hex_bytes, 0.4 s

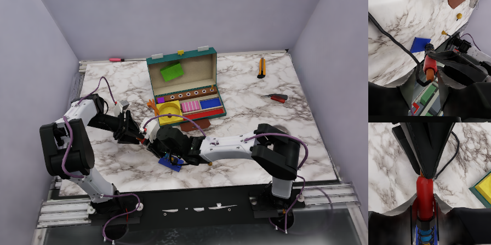R -144 794 336, -80 47 38, 43 0 90, 26. L -192 779 362, 80 59 4, 58 -80 18, 39. Camera 890, -1 88 48, 100 2 0

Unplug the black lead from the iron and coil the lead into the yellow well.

800800800800800800FFF7FC7FE8058037FC7F88F7
